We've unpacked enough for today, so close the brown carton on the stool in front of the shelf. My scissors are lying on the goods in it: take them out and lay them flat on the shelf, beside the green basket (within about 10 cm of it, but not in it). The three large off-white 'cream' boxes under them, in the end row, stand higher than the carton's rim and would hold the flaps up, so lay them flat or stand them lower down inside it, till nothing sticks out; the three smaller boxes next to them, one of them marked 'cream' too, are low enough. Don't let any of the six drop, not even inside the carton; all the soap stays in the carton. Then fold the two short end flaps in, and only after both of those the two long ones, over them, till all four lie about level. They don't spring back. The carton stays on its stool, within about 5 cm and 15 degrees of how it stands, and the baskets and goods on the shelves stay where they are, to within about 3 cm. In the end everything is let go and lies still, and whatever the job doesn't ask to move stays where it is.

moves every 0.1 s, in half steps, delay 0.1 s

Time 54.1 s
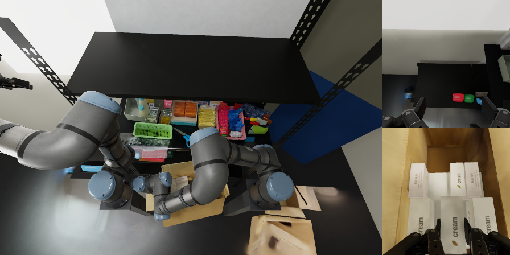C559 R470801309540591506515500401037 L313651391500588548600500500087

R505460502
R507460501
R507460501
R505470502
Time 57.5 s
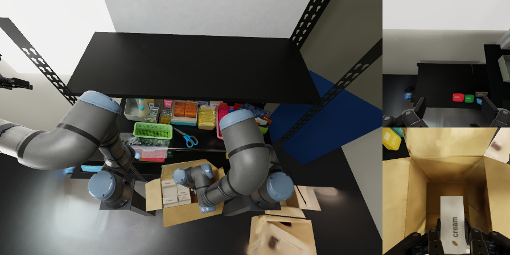C559 R517792316535593506515500401037 L313651391500588548600500500087

R523616497
R539656498500498496490
R559686501502498495490
R581704503501498493490
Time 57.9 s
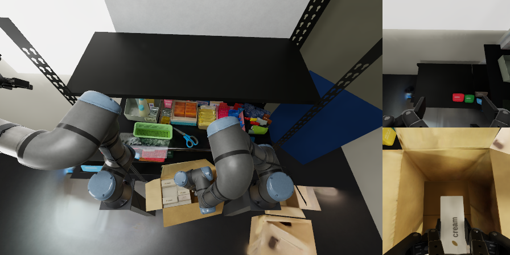C559 R520806315536593506515500401037 L313651391500588548600500500087

R600708506501500493490
R616700510501500493490
R619678512
R613648513
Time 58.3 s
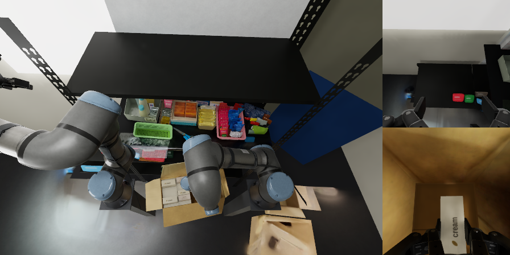C559 R532831316539592506516500401037 L313651391500588548600500500087

R590608512
R563570508
R539540505
R522520502
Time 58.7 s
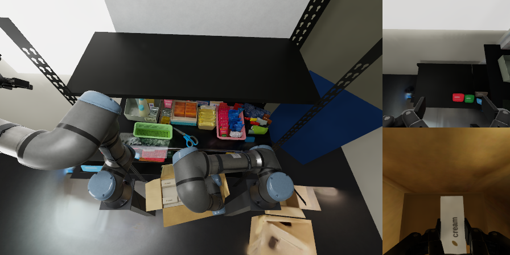C559 R542844317539592506516500401037 L313651391500588548600500500087

R513510502
R507504501
R505502502
hold
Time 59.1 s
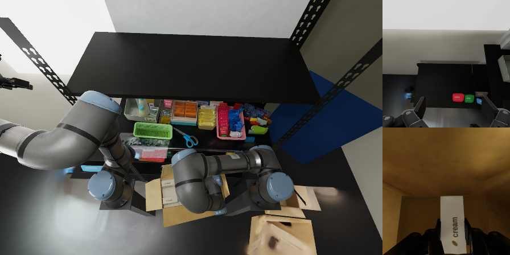C559 R543844317539592506516500401037 L313651391500588548600500500087

hold
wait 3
R500506500
R500514500
R498522501
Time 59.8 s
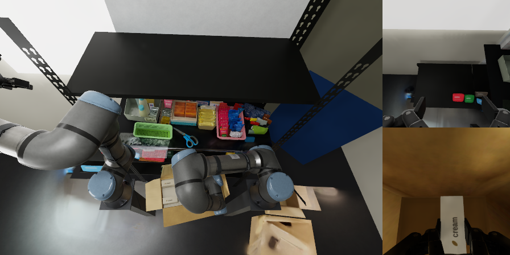C559 R543845317540591507516500401037 L313651391500588548600500500087

R497526499
R497522499
R497516499
R497510499
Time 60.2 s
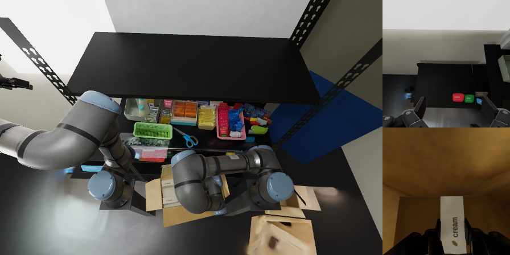C559 R543847317540591507516500401037 L313651391500588548600500500087

R497506499499500498514
R497504499499500498511
R498502501499500498511
R500500500500500500511
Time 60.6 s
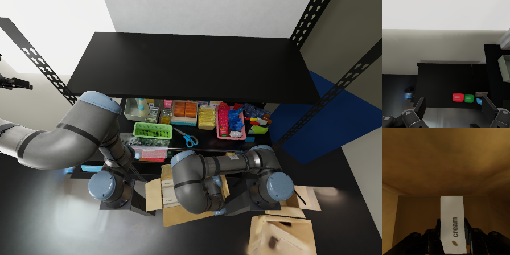C559 R543848317540591506516500401038 L313651391500588548600500500087

R500500500500500500510
hold
hold
hold
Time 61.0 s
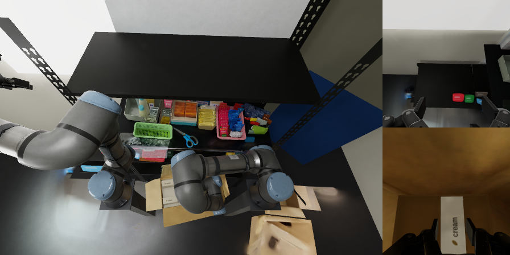C559 R543848317540591506516500401048 L313651391500588548600500500087

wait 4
R500490500
R500480500
R500472500
R498466501
R498464501
R498462501
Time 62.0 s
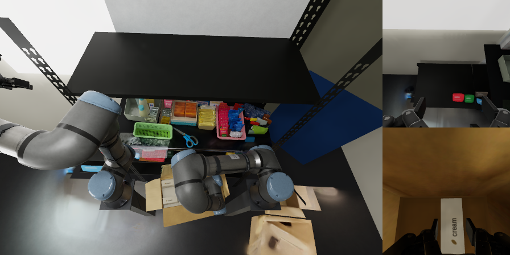C559 R543845317540591506516500401048 L313651391500588548600500500087

R498470501
R498478501
R498488501
R498494501
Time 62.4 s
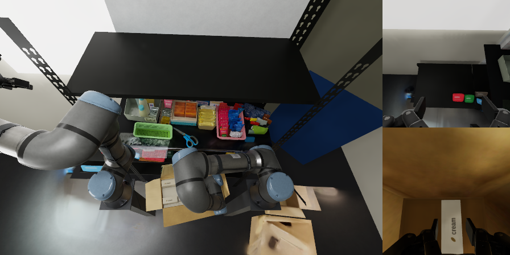C559 R543841317540591506516500401048 L313651391500588548600500500087

hold
hold
hold
hold
